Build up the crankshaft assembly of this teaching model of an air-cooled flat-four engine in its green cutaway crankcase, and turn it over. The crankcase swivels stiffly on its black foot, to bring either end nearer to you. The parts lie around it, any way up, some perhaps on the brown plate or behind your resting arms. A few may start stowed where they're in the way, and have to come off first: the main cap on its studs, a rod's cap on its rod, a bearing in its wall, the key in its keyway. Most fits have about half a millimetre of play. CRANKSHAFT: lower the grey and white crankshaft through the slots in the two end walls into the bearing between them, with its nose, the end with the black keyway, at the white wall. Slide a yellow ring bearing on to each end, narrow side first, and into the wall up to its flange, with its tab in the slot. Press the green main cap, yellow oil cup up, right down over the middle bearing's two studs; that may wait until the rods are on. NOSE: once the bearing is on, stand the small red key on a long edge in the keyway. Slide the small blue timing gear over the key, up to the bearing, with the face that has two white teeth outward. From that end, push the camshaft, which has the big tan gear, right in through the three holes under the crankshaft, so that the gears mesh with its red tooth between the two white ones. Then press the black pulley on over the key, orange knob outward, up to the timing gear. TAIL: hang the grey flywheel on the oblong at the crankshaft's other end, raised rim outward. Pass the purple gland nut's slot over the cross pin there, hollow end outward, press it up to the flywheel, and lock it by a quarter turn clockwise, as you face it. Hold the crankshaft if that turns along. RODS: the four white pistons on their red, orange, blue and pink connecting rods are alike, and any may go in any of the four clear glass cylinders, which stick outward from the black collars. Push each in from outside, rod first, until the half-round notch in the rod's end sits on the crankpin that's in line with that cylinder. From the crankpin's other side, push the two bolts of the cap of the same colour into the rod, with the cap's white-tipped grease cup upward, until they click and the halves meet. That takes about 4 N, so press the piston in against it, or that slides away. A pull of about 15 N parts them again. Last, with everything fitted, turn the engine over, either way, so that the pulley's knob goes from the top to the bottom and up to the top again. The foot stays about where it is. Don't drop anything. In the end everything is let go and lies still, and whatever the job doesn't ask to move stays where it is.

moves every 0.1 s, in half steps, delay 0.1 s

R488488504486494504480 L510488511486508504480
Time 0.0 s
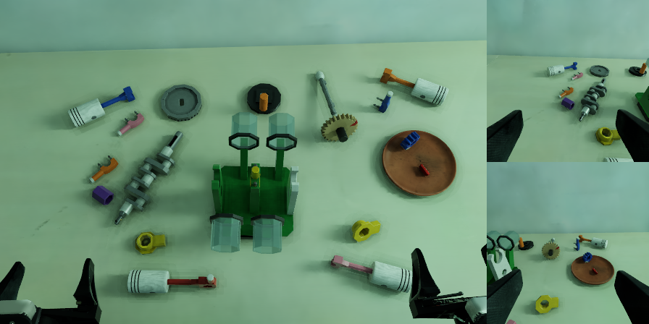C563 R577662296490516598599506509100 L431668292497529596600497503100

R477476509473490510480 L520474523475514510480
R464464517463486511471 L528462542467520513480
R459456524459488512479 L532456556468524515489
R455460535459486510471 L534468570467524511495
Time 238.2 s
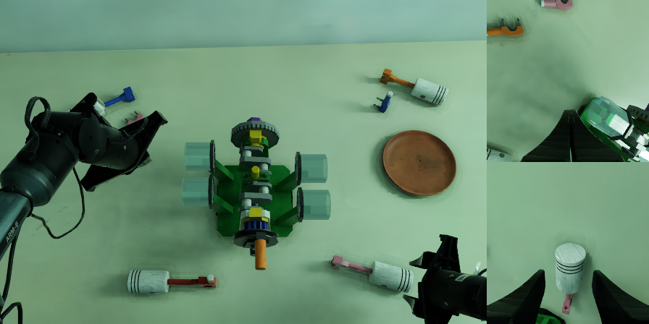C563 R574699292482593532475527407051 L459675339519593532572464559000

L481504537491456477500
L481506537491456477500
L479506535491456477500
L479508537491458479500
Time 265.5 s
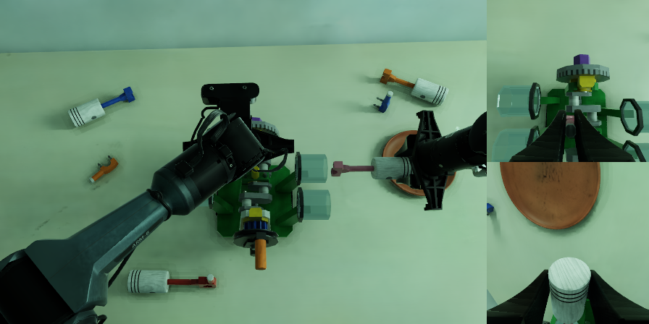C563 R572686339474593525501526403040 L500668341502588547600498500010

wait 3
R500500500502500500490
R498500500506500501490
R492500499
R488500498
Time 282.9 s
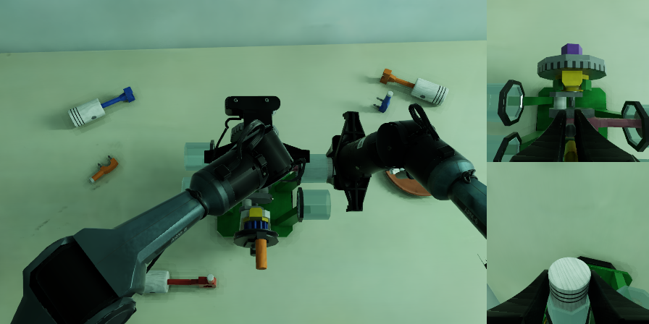C563 R541686339475593527500528404040 L506677341495589545600504502010

R492500501 L542496500502502488490
R492500501 L547496501502504486490
R492500501 L553494500504504485490
R500500500 L500500500500500500490
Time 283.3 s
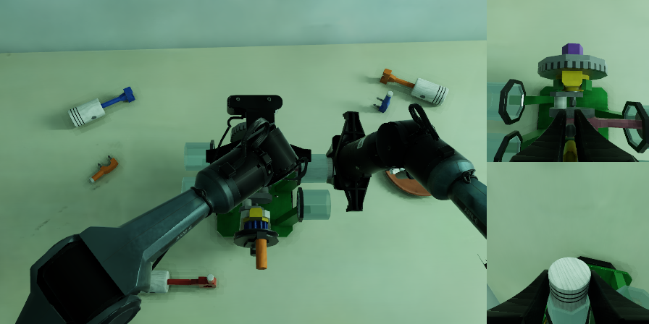C563 R541686339475593527499528404040 L506677341493590544600507503010

L500500500
L508500499
L506502499
L504498497502502488490
L500496498503504477490
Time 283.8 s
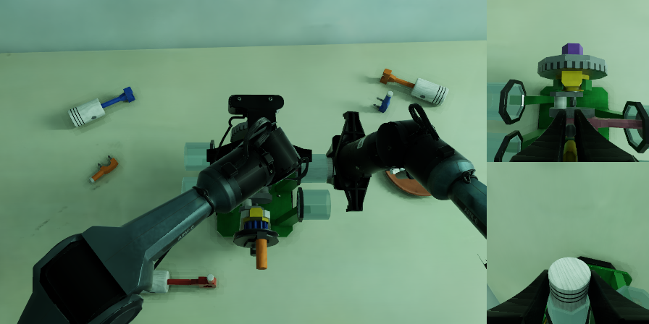C563 R541686339475593527499528404040 L506677341493590544600507502010

L501498496501504478490
L505500493500502484490
L507502495499500490490
L508504497499500492490
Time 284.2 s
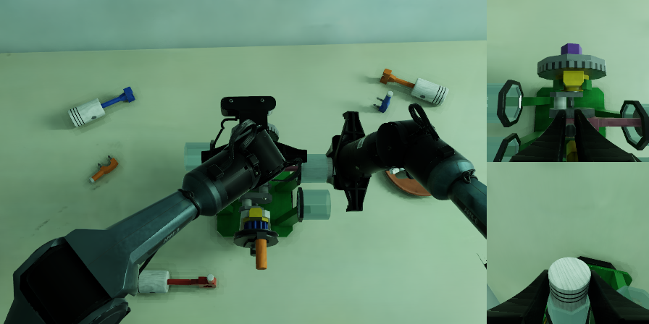C563 R541686339475593527500528404040 L505678341499589545600500501010

L506502501499500494490
L507502503499500494490
L508498501499500492490
L508494501499500492490
L510494497499502494490
L511494494499502494490
L511496494501502492490
L509498495501500492490
L510500497499500492490
L510502497499500492490
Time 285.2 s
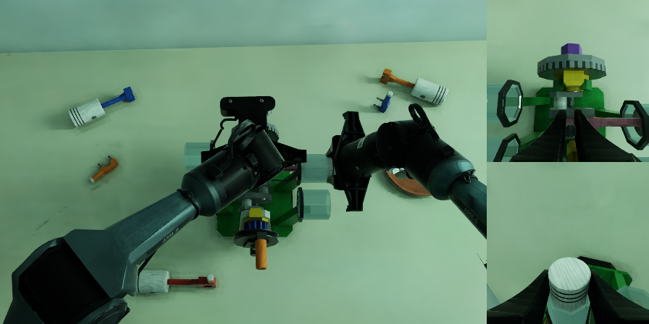C563 R541686339475593527500528404040 L505678341500589545600500501010

L510502499499502494490
L510500503499502494490
L516498500499502492490
L522496497501502492490
L522494497501502492490
L528494496501502492490
L534494495501502492490
R498500500 L534494497501502492490
L540494496501502490490
